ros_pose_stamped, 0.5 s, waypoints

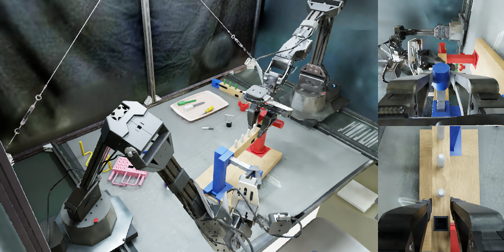R -98 -41 156, -9 45 -89, 98 20 0, 20. L -212 85 156, 43 -90 3, 1 -3 -100, 23. Camera -573 586 755, 63 -49 -60, -62 -79 0
right_pose: {position: {x: -0.0975, y: -0.0413, z: 0.1558}, orientation: {x: -0.616, y: -0.752, z: -0.151, w: 0.182}}
right_gripper: {position: 0.0201}
left_pose: {position: {x: -0.2118, y: 0.0853, z: 0.1557}, orientation: {x: -0.154, y: 0.681, z: -0.700, w: 0.154}}
left_gripper: {position: 0.0234}

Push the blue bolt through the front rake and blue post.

right_gripper: {position: 0.0000}
left_pose: {position: {x: -0.2067, y: 0.0863, z: 0.1530}, orientation: {x: -0.165, y: 0.681, z: -0.695, w: 0.162}}
left_gripper: {position: 0.0000}
